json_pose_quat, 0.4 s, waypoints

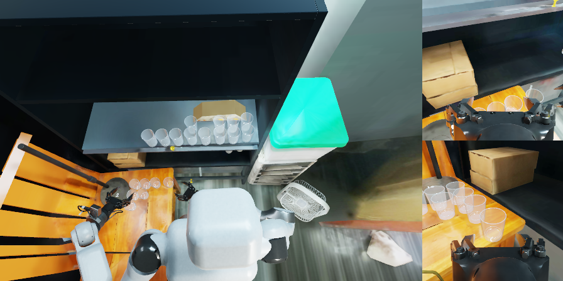R 336 187 80, 51 70 -50, 81 -59 -1, 74. L 297 440 250, 74 -33 -58, -39 -92 1, 88. Camera -3 -12 1447, 43 -1 -90, -6 -100 -1
{"right": {"position": [0.336, 0.187, 0.080], "rotation": [0.229, -0.772, -0.390, -0.446], "gripper": 0.074}, "left": {"position": [0.297, 0.440, 0.250], "rotation": [0.097, 0.872, -0.177, 0.445], "gripper": 0.088}}

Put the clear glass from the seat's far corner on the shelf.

{"right": {"position": [0.378, 0.249, 0.034], "rotation": [0.228, -0.773, -0.392, -0.444], "gripper": 0.075}}
